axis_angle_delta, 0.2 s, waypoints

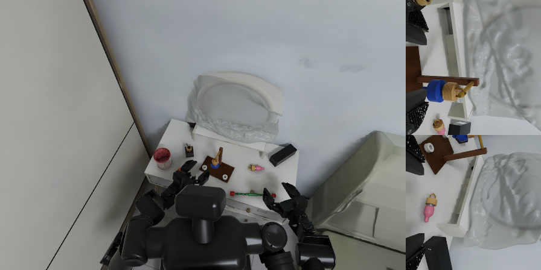R 266 -327 142, 93 27 -27, 27 -96 -2, 82. L 388 0 117, 75 -63 -20, -64 -77 1, 65. Camera -157 -5 1175, 57 0 -82, -3 -100 -2

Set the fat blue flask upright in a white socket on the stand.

left position: -0.6 -1.6 -0.2; rotation: 0.03 -0.25 -0.97 2.1; gripper: 6.5
